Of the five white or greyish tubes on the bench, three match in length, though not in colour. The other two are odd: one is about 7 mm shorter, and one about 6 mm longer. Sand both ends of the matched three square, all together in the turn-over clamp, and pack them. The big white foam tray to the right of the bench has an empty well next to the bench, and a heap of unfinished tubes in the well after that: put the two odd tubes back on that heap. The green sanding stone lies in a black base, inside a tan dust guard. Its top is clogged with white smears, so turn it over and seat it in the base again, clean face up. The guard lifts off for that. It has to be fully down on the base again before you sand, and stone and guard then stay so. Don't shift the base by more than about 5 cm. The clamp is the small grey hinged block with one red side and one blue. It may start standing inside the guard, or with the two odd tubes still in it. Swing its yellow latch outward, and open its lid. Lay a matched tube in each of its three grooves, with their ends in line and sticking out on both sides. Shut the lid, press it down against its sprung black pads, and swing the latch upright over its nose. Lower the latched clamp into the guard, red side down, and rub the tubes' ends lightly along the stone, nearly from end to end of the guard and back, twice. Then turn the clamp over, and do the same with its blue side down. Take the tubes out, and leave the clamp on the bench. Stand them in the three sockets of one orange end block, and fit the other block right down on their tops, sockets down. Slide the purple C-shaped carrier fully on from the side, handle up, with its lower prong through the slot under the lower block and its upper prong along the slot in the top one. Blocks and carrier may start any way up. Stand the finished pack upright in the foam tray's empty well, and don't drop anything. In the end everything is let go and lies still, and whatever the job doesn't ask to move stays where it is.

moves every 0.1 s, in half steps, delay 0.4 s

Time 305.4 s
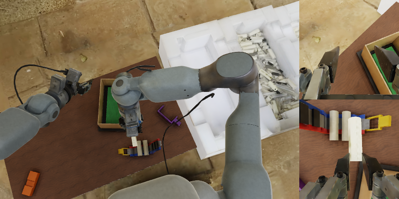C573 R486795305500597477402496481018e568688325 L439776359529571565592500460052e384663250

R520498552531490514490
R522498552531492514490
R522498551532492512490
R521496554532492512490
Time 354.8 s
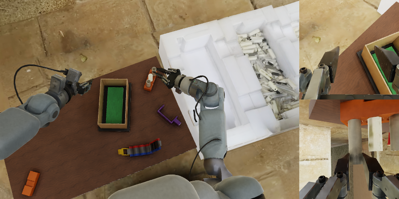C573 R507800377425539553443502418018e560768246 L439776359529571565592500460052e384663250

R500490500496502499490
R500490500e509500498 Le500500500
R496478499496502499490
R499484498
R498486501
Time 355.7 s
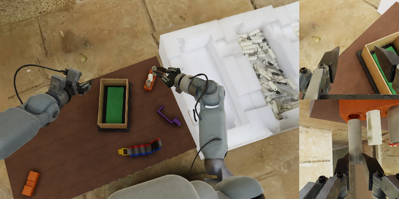C573 R507797377426542553441500419018e561768246 L439776359529571565592500460052e384663250

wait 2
R498500501503496503490
R497504503505494504490
R500512506503494505490
R497508510503494505490e485498516
R500508508e478500512
R498504506
R499504504
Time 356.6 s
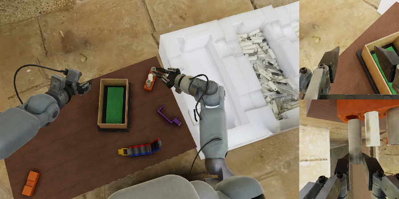C573 R506798376423539551444500417018e561768247 L439776359529571565592500460052e384663250

R501506504
R501506502
R501510502
R501514502
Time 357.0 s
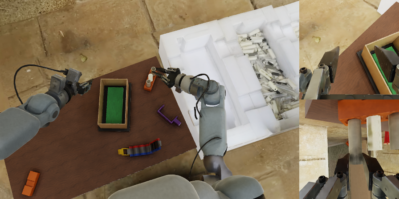C573 R506800377422538550446500416018e559768248 L439776359529571565592500460052e384663250

R501518502
R500500500500500500490
R500500500
hold
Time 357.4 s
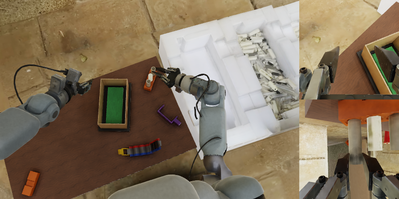C573 R506800377422537550446501416018e559768249 L439776359529571565592500460052e384663250

hold
R502504499
R505508497498502499490
R504508501
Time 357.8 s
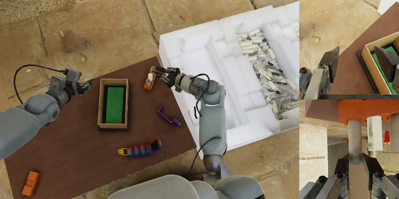C573 R506800378422537550446501416018e559768249 L439776359529571565592500460052e384663250

R503506503
R503506503e508500500 Le500500500
R499508502
R498508499
R499508496
R498508491
R502510494
R502512499
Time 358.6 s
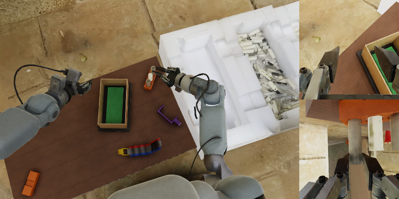C573 R506800378422537551446500416018e560768249 L439776359529571565592500460052e384663250

R502516499
R501520498e489500501
R501524498e489500501
R502526499
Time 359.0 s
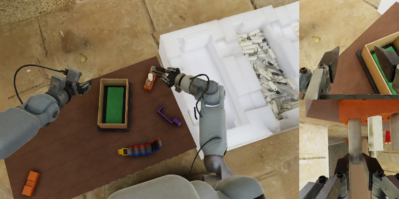C573 R506800378422537551445501416018e559768249 L439776359529571565592500460052e384663250

R505524497
R503514497
hold
hold
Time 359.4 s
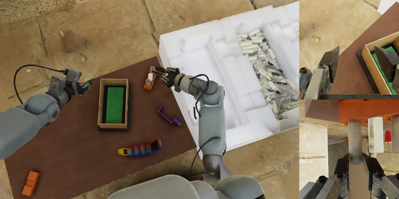C573 R505802378422537551446501416018e558768249 L439776359529571565592500460052e384663250

R502500501502500501514
R502500501502500501507
hold
hold
hold
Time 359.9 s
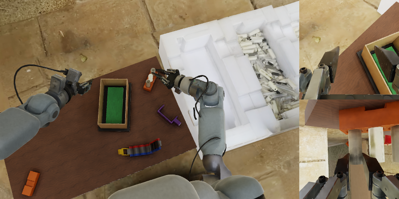C573 R506804377422537550446500416019e558768249 L439776359529571565592500460052e384663250

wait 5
R504498499 L485508475498498501500
R507496496 L471514450
R510496495 L466520438496498501500
R511494493 L469518436496498501500
R511494493 L469516436496498501500
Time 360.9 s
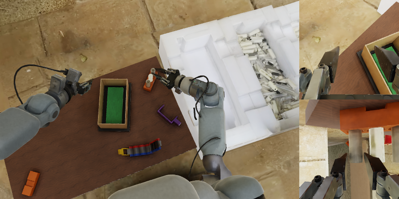C573 R506804377422537551445500416025e558768248 L438776359528571565592500460052e383663249

R510494495 L468518438496498501500
R510494495 L468518438496498501500
R510494495 L468516438496498501500
R508496494 L470516439496498501500
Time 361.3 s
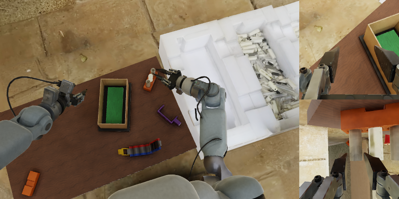C573 R508803376422537551445500416025e559768248 L431779347527573563592500461052e379663241

R508496494 L470518439496498501500
R508496494 L469518436496498501500
R507494496e495500496 L470518439496498501500
R507494496e490500497 L470516439496498501500
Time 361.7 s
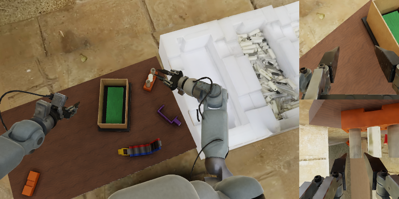C573 R509802375422537551445501416025e560768246 L423783333524575562593500463052e375663229

R505494497 L468516438496498501500
R503494497 L468516440496496501500
R504494495 L470516441496496501500
R504496495 L470516439496498501500
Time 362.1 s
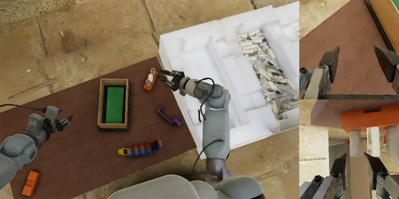C573 R511802374422537551445500416025e560768246 L416787321523577560593500464052e373665217

R506496495 L470516441496498499500
R506496495 L467516442496498499500e509558394
R506496495 L467516442496496501500e536650331
R505496497 L468514447
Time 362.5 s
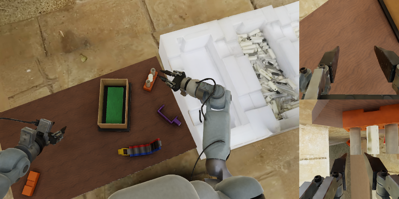C573 R512801374422537551445501416025e560768245 L410790310521579558594500466052e372669204

R505496497 L473506457501494496500
R505496497 L461506449498496501500
R505498497 L463514443496496501500
R505498497 L463516441498496501500e526494456
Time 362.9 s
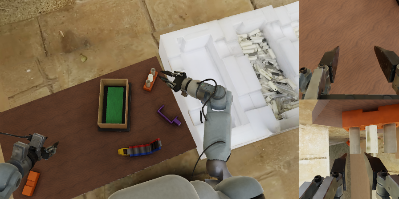C573 R513801373422537551445500416025e560768244 L403795295520581555595499467052e377687177

R503498497 L462518439497496503500e523484459
R503496497 L465520437495496503500
R503496497 L466518440496496501500
R503498497 L464518439496498501500
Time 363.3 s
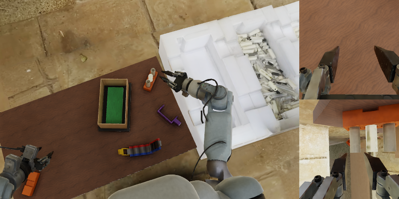C573 R514800373422537551445500416025e560768244 L396797285518582555595499469052e385697162

R503498497 L462518439496498501500
R502498499 L462518439496496501500e518480476
R502498499 L462518439495496503500e515478477
L467518442495498503500
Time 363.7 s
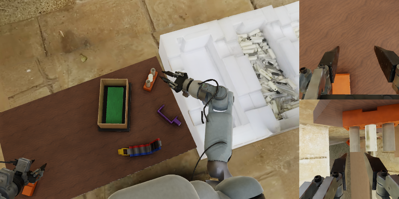C573 R514800372422537551445501416025e560768244 L389801272516584552596499471052e390695154

L478512462
R502498499 L482508470498498499500
L481508471
L481508471498498501500
